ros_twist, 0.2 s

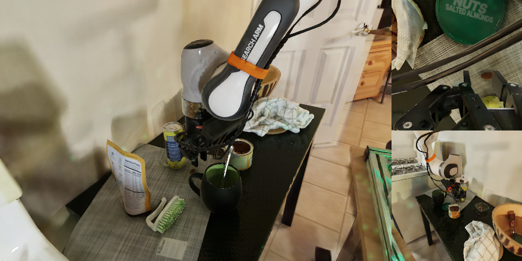R 558 42 49, 4 -1 -100, 36 93 0, 34. Camera 302 575 540, 37 -75 -55, -91 -41 -5

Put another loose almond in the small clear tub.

twist: {linear: {x: 0.006, y: 0.023, z: -0.032}, angular: {x: 0.00, y: 0.01, z: 0.00}}
gripper: {position: 0.034}
